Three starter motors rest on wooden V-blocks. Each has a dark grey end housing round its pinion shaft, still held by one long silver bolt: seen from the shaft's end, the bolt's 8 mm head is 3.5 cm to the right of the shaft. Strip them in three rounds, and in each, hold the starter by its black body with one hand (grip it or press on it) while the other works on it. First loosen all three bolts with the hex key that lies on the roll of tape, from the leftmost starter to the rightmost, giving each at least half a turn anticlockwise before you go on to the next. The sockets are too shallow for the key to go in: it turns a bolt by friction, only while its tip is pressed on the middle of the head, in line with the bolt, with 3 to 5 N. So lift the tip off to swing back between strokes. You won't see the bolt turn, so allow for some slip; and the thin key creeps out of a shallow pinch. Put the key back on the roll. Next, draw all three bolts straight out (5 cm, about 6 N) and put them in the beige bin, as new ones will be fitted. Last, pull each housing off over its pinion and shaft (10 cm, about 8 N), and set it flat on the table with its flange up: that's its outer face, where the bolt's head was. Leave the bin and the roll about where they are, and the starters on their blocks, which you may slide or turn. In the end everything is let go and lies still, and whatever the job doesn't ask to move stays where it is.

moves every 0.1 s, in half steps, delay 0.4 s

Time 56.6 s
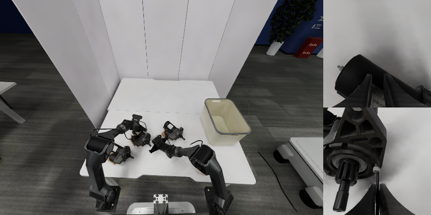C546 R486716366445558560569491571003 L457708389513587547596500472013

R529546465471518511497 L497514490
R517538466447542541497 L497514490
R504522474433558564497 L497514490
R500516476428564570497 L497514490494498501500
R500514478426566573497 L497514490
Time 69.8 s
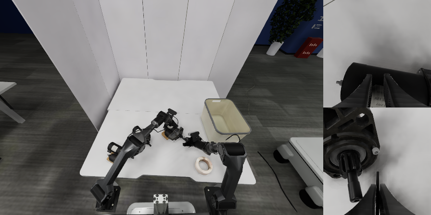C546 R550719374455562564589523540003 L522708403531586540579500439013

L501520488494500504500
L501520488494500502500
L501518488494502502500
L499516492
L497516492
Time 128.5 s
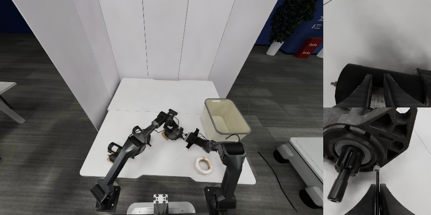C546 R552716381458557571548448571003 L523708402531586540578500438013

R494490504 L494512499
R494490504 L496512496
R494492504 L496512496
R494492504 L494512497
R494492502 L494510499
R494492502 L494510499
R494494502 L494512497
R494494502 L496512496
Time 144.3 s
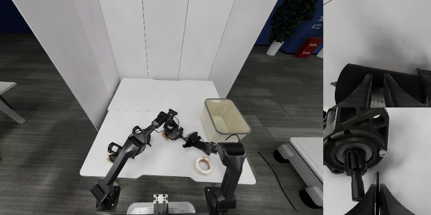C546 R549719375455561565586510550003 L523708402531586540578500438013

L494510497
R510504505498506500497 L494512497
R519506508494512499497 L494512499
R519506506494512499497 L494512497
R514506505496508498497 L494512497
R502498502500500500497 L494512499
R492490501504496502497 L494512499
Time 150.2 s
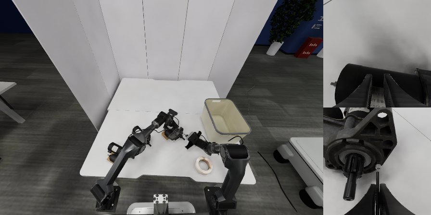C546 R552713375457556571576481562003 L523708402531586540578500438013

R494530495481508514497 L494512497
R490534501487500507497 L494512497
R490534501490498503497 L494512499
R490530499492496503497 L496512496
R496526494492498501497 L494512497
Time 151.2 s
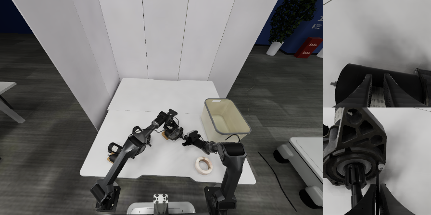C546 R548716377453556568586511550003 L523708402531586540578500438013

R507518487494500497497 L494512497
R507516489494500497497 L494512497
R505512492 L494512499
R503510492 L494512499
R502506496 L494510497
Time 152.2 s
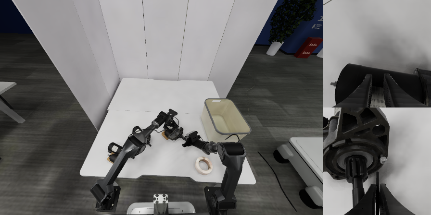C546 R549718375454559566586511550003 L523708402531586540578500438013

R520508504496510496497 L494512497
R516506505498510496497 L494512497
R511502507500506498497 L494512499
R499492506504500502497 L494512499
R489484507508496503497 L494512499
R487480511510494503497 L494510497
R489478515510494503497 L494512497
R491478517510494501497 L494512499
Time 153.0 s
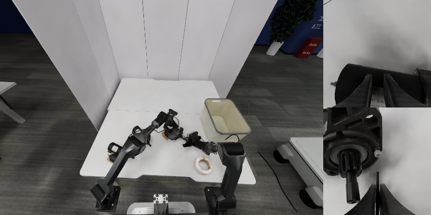C546 R550720375457562566587511547003 L523708402531586540578500438013

R492476521510496501497 L494512499
R494474523510496501497 L494510497
R494474525510498501497 L494512497
R496476522510498501497 L494512497
R496478520510498501497 L494512499
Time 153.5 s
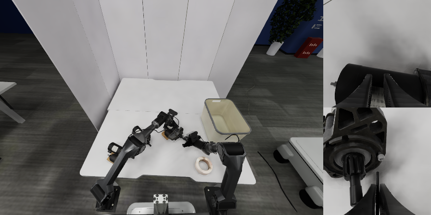C546 R549718376455560566586510550003 L523708402531586540578500438013

R497480516508500503497 L494512497
R495482514506500503497 L494512497
R495484512506500503497 L494512497
R497484512506500503497 L494512499
R497484512506500503497 L494512499
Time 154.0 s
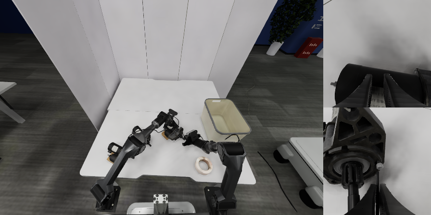C546 R549717378454558567586509551003 L523708402531586540578500438013

R497486510 L494510499
R499490510 L494510499
R499490508 L494512497
R499490508 L494512497
R499490508 L494512497
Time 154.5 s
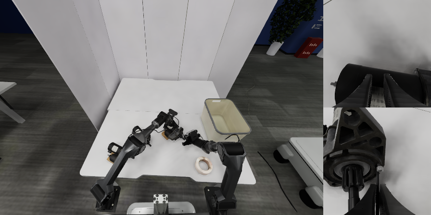C546 R548716378454557568585509551003 L523708402531586540578500438013

R499490508 L494512499
R499492506513488485497 L494512499
R499492506524476470497 L494510499
R501492508531470459497 L494512497
R503490512532470457497 L494512497
R505490512532472457497 L494512497
R505490512531472457497 L494512499
R505490512531472457497 L494512499
R505490512531472457497 L494512497
R505490512532472455497 L494510497
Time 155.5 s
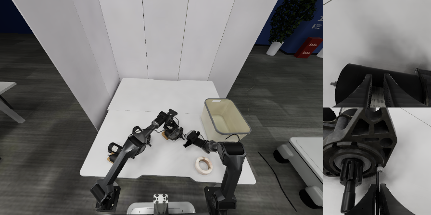C546 R550716379455557568573479565003 L523708402531586540578500438013

R503490512532472455497 L494512499
R501490508522480470497 L494512497
R496492504511490487497 L494510497
R494494502 L494512499
R494494502 L494512499
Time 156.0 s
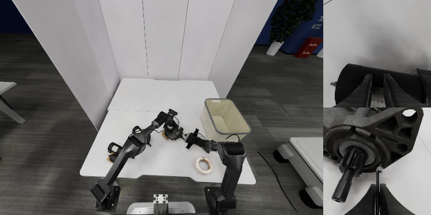C546 R551716380457557570545446571003 L523708402531586540578500438013

R494494502 L494510497
R494494502 L494512497
R494494502 L494512497
R494494502 L494512499
R494494501 L494512499
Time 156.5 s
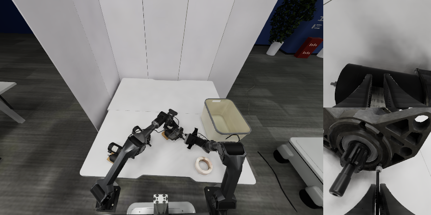C546 R551716381458557571539441571003 L523708402531586540578500438013

R496494502 L494512497
R507494487 L494510497
R516494473 L494512499
R517496468493508513497 L494512497
R515502467482516520497 L494512497
R517514466470524527497 L494512497
R515520467466528531497 L494512499
R517524464464530531497 L494512497
R517526464462530529497 L494510497
R517526464462530529497 L494512497
R517526464462532529497 L494512499
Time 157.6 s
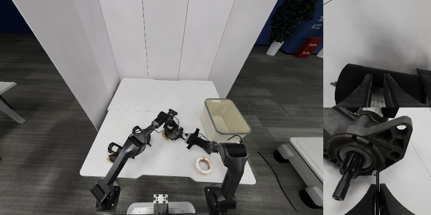C546 R551712378455552572554452569003 L523708402531586540578500438013

R515526463462532529497 L494512499
R515526463462532529497 L494510497
R517526464462532529497 L494510497
R515526465462532527497 L494512497
R506530475470522521497 L494512497
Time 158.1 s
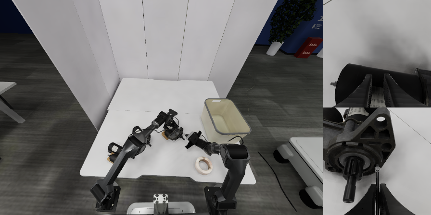C546 R551712376456555571576480562003 L523708402531586540578500438013

R499534484477510512497 L494512499
R495534490484504505497 L494512497
R495536492486500501497 L494512497
R495534492488498501497 L494512497
R497530492490498499497 L494510499
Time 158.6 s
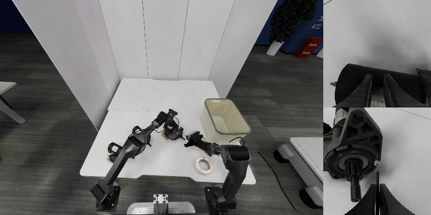C546 R552712374457556570587506549003 L523708402531586540578500438013

R497530492490498499497 L494512497
R495532492490496499497 L494512497
R497532490490498499497 L494512497
R501528486492498499497 L494512499
R505526484492498497497 L494512499
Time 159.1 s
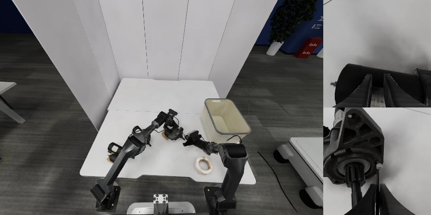C546 R549714376455556569587509549003 L523708402531586540578500438013

R507524483492500495497 L494510497
R509524483490500495497 L494512497
R509524483490500495497 L494512499
R507524483492500495497 L494512497
R507520485492500497497 L494512497
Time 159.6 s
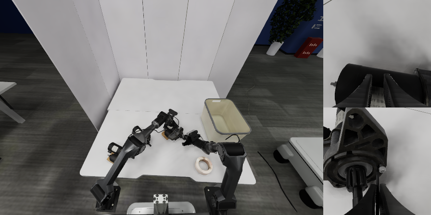C546 R548715377453556569586511550003 L523708402531586540578500438013

R505516490494500497497 L494512499
R505508494 L494512499
R502504496 L494512497
L494510497
L494512499
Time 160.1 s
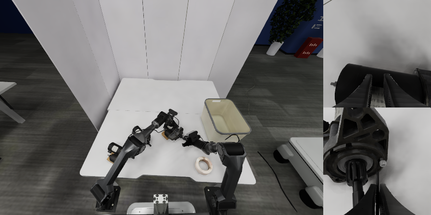C546 R548718376454558567586511550003 L523708402531586540578500438013

L494512499
R510504503498506500497 L494512497
R521508506494514499497 L494512497
R518508504494512499497 L494512499
R512504505496510500497 L494512499
R499492506504502504497 L494510499
R489484507508496505497 L494512497
R487480513510494505497 L494512497
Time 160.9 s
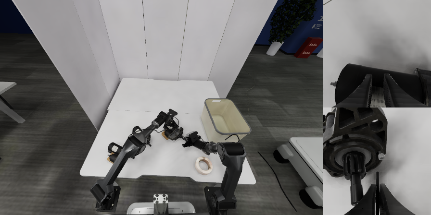C546 R550720375457562566587511547003 L523708402531586540578500438013

R487478517510494503497 L494512499
R492478519510496501497 L494512499
R492478521510496501497 L494512497
R494478523510498501497 L494510497
R494476523510498501497 L494512499
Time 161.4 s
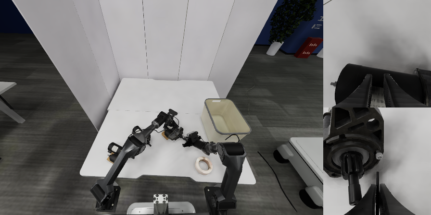C546 R549719375455560566587512548003 L523708402531586540578500438013

R496478522510498501497 L494512497
R496478520510498501497 L494512497
R496480518508498501497 L494512499
R495484514506498501497 L494512497
R495484512506498501497 L494510499
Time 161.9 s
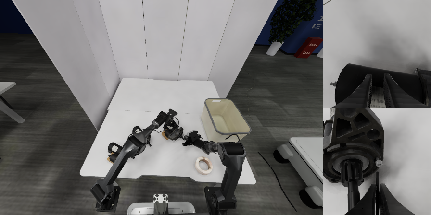C546 R549717377455559567587510549003 L523708402531586540578500438013

R497486512506498501497 L494512499
R497486512506500501497 L494512497
R497488510 L494510499
R499490508 L494512499
R499490508 L494512499
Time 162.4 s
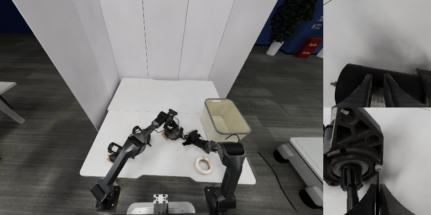C546 R549716378455558568586509550003 L523708402531586540578500438013

R499490508 L494510499
R499492506 L494512497
R499492506 L494512497
R499492506 L494512499
R499492506 L494512497
R499492506 L494510497
R498494504513488487497 L494512499
R498494504522476470497 L494512497
R502494506529470459497 L494512497
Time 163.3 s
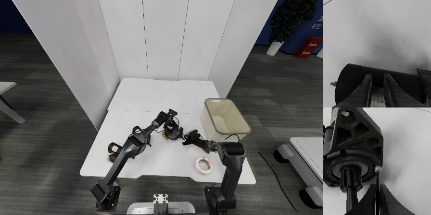C546 R549716378454558568586509550003 L523708402531586540578500438013

R503494508531470457497 L494512499
R503494508531470457497 L494512497
R503492508531470457497 L494512497
R503492508531470457497 L494512499
R503494508530470455497 L494512497
R501494508530470455497 L494512499
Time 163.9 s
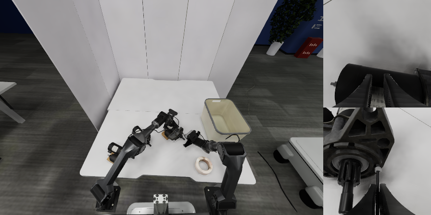C546 R550716379456557569574479564003 L523708402531586540578500438013

R501494508528470455497 L494512499
R498494504518478470497 L494510497
R494496502509488485497 L494510497
R494498501502494496497 L494512499
R494498501 L494512497
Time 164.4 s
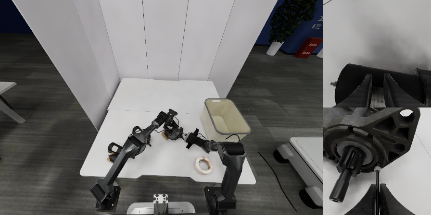C546 R551715381458557571546446570003 L523708402531586540578500438013

R492498501 L494512497
R492498501 L494512497
R494498501 L494512499
R492498501 L494512499
R492498499 L494510497
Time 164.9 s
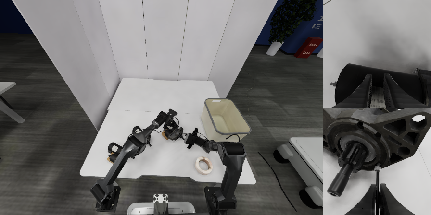C546 R552715381458557571539441570003 L523708402531586540578500438013

R492498499 L494512497
R512494479498500504497 L494512497
R531492457495502506497 L494512499
R546488424485508517497 L494512499
R561496394472514524497 L494512497
R561506370459522534497 L494510497
R557506363453528540497 L494512499
R550506359452534544497 L494512499
R546504362452538544497 L494512497
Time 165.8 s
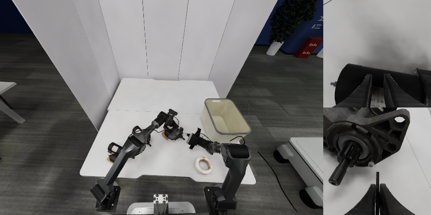C546 R557710375456553572547446569003 L523708402531586540578500438013

R545506366454542544497 L494512497
R543508370455546542497 L494512499
R540510376459552538497 L494512497
R536512381463554535497 L494512497
R527518397468552529497 L494512499
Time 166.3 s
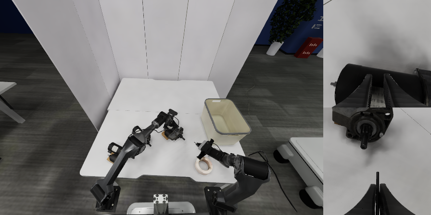C546 R569706351455557569575482563003 L523708402531586540578500438013

R520524410474546524497 L494512499
R505536439481530514497 L494510497
R495542462485516507497 L494510497
R492538477488508501497 L494512499
R494532480488506501497 L494512499
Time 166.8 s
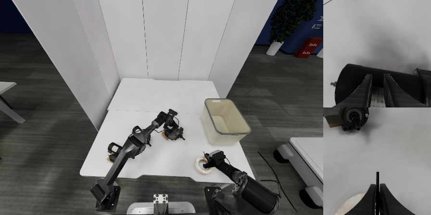C546 R577704332467559573594511533003 L523708402531586540578500438013

R496530478488504501497 L494512497
R496530476486502501497 L494510499
R494530476486502499497 L494510499
R494528476486502501497 L494510497
R496524480488502501497 L494512497
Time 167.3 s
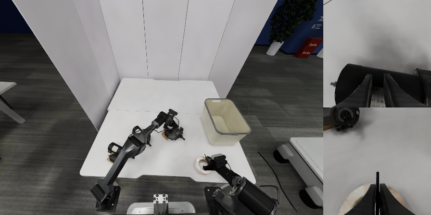C546 R577705331470559575595515527003 L523708402531586540578500438013

R497516488492502501497 L494512497
R497510492 L494512499
R498504496 L494512497
L494510497
L494512497
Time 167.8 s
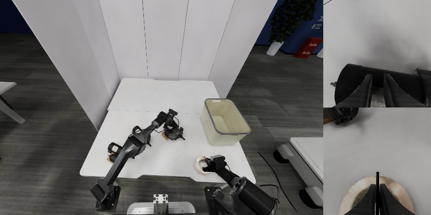C546 R577708328470562572595516525003 L523708402531586540578500438013

L494512499
L494510497
R499500506504498504497 L494512497
R497500512509498509497 L494512497
R495502516511496511497 L494512497
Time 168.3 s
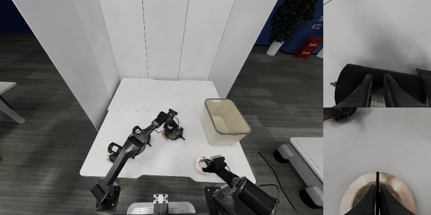C546 R577709328471563572596517524003 L523708402531586540578500438013

R498504518513498511497 L494512497
R504506524513498509497 L494512497
R512504529515498507497 L494512499
R512506527512500505497 L494512497
R512506525512500503497 L494512497
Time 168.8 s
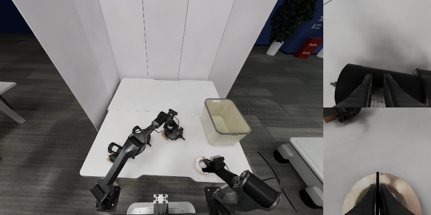C546 R575711329465560572594522528003 L523708402531586540578500438013

R499508512508500503497 L494512497
R488506505506498503497 L494512497
R488502501 L494510497
R492502501 L494512497
R494504502 L494512497
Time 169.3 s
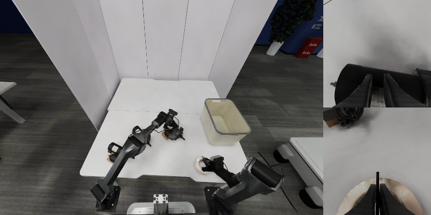C546 R575714331460556573592526530003 L523708402531586540578500438013

R496506504 L494512497
R498506504 L494512499
R500506504 L494512497
R500506504 L494510499
R500506500502500498497 L494510497
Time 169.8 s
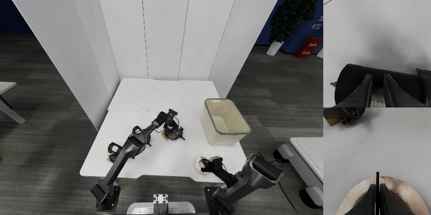C546 R574716331459555573591526531003 L523708402531586540578500438013

R502508498498500498497 L494512497
R502506496 L494512497
R502506496 L494510499
R500504498 L494512499
L494512497
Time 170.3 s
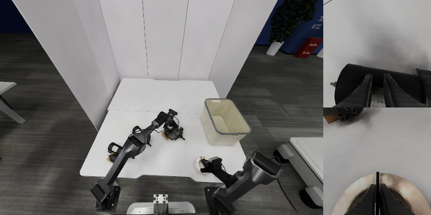C546 R574718331460555573592526531003 L523708402531586540578500438013

L494510497
L494510499
L494512499
L494510497
L494510497
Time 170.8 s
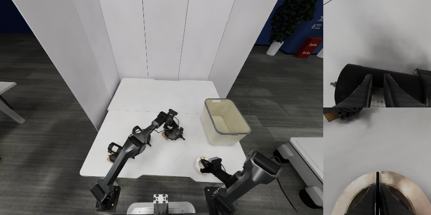C546 R574719331459556572591526531003 L523708402531586540578500438013

L494512497
L494512497
R500498502500500500515 L494510497
R500498502500500500515 L494512497
R502498502500500500511 L494512497
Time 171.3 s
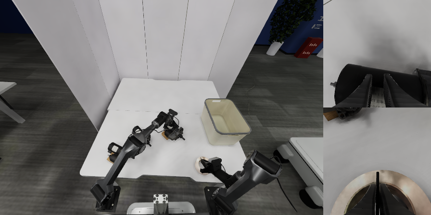C546 R574719330460556572592526531003 L523708402531586540578500438013

L494512497
L494512497
L494512497
L494512497
L494510497
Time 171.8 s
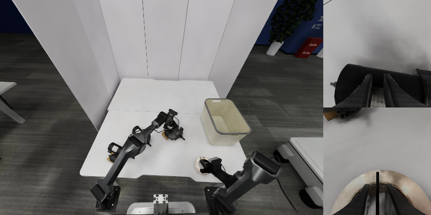C546 R574719330460556572592526531017 L523708402531586540578500438013

L494510497
R502488500 L494512497
R504478502 L494512497
R504468504 L494512497
R506466505 L494510497
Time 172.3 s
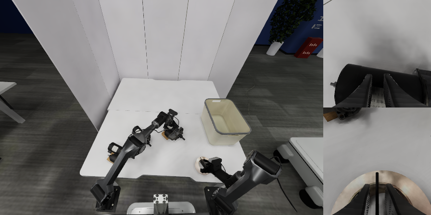C546 R574719331460556573592526530017 L523708402531586540578500438013

R505464512500496500500 L494512497
R504464520502492500500 L494512497
R486462549506478496500 L494510497
R468460575509466491500 L494512497
R451466605513460489500 L494512497
